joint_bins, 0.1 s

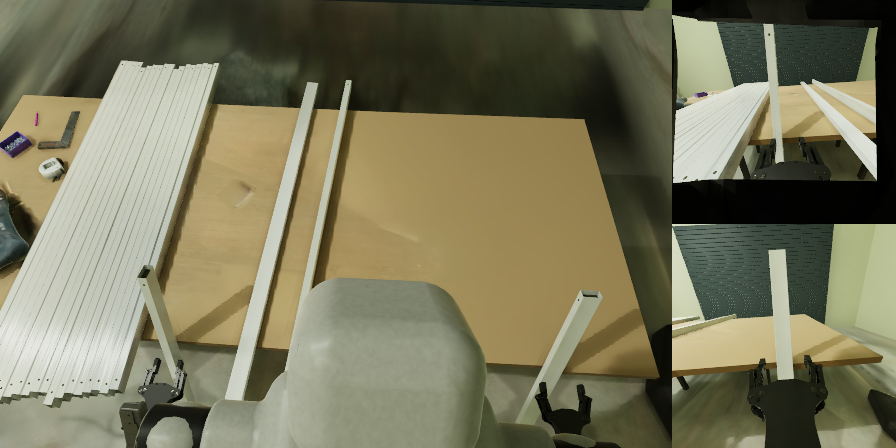R joints -35 7 29 -63 43 -54 55, 227 -420 38, 99 2 12, 2 -100 0, 71. L joints 47 4 -33 -82 -35 -42 -48, 201 426 42, 100 1 -2, 1 -100 1, 43. Camera -69 36 1072, 54 5 -84, 9 -100 0

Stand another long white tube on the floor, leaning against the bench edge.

123 127 129 122 129 130 127 255 141 128 135 108 136 137 144 157
